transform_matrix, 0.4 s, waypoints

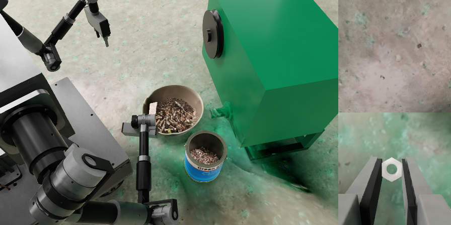R 365 -73 124, 23 24 -94, 72 -69 0, 12. L 471 422 332, 1 0 -100, 0 -100 0, 82. Camera 47 -680 1294, 35 45 -82, 79 -62 0
right matrix: 0.656 0.719 0.229 0.365 0.679 -0.695 0.239 -0.073 0.331 -0.001 -0.944 0.124; gripper: 0.012
left matrix: 1.000 -0.002 0.011 0.471 -0.002 -1.000 0.003 0.422 0.011 -0.003 -1.000 0.332; gripper: 0.082

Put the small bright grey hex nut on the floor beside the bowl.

right matrix: 0.548 0.816 0.186 0.358 0.775 -0.578 0.255 -0.083 0.316 0.005 -0.949 0.028; gripper: 0.000
left matrix: 1.000 -0.003 0.010 0.471 -0.003 -1.000 0.004 0.422 0.010 -0.004 -1.000 0.332
